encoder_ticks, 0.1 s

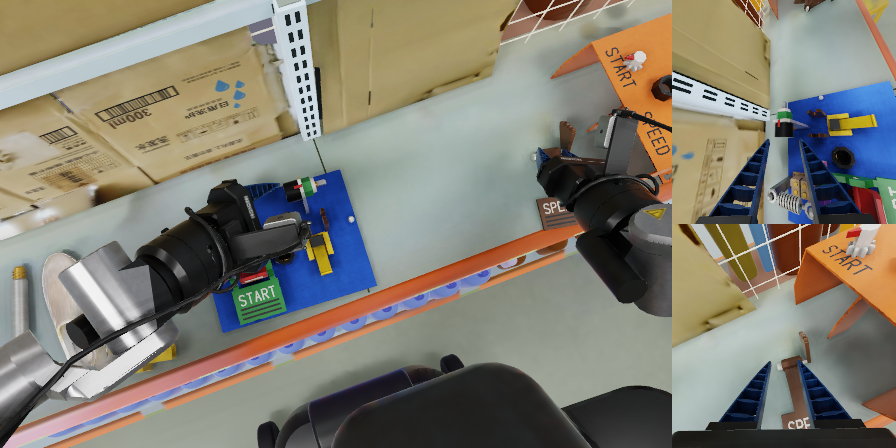R joints -66 -120 96 -144 -12 43 27, 339 -394 49, 68 -13 -72, -35 -92 -16, 38. L joints -95 78 -92 -127 -105 -21 -71, 395 34 107, 37 -66 -65, -87 0 -49, 40. Camera 205 11 846, 18 -6 -98, -33 -94 0
1294,688,3136,405,1910,2533,2353,38,972,2941,1005,607,852,1811,1242,40

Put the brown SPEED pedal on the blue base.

1314,658,3187,408,1994,2471,2297,39,972,2941,1005,607,852,1811,1242,40
